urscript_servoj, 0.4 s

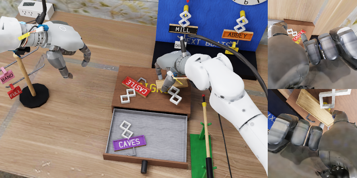R joints -7 -21 -55 -73 -47 -3 39, 659 15 94, 1 -1 -100, -95 -32 -1, 30, tips -44 -140 233, -42 -182 235, -15 -140 134, 6 -140 130, 26 -146 123. L joints 21 70 32 -97 23 -28 -31, 568 262 210, 2 1 -100, 91 -42 1, 43, tips -45 145 226, -44 198 227, -16 156 126, 5 157 121, 24 162 112. Camera 36 -18 883, 59 12 -80, 20 -98 0
servoj([-0.1228, -0.3695, -0.9652, -1.2680, -0.8244, -0.0542, 0.6815]) # right
rq_move(173) # right
set_thumb([-0.044, -0.140, 0.233]) # right
set_index([-0.042, -0.182, 0.235]) # right
set_middle([-0.015, -0.140, 0.134]) # right
set_ring([0.006, -0.140, 0.130]) # right
set_little([0.026, -0.146, 0.123]) # right
servoj([0.3710, 1.2250, 0.5648, -1.6893, 0.4037, -0.4951, -0.5444]) # left
rq_move(139) # left
set_thumb([-0.045, 0.145, 0.226]) # left
set_index([-0.044, 0.198, 0.227]) # left
set_middle([-0.016, 0.156, 0.126]) # left
set_ring([0.005, 0.157, 0.121]) # left
set_little([0.024, 0.162, 0.112]) # left

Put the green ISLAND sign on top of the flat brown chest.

servoj([-0.0750, -0.3352, -0.9724, -1.1740, -0.8161, -0.0075, 0.6545]) # right
rq_move(206) # right
set_thumb([-0.044, -0.140, 0.234]) # right
rq_move(133) # left
